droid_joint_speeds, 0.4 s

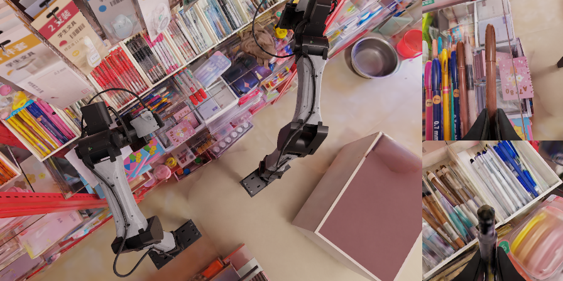R joints -44 99 103 -30 -14 5, 398 -555 111, 80 -43 -41, -54 -82 -18, 10. L joints -16 107 123 -85 36 78, 348 29 55, 12 -64 -76, -97 9 -24, 8. Camera 62 7 802, 18 -13 -98, -59 -81 0

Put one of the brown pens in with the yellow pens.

[-0.01, -0.02, -0.13, 0.11, -0.02, -0.01, 1.00, 0.00, 0.00, 0.00, 0.00, 0.00, 0.00, 1.00]
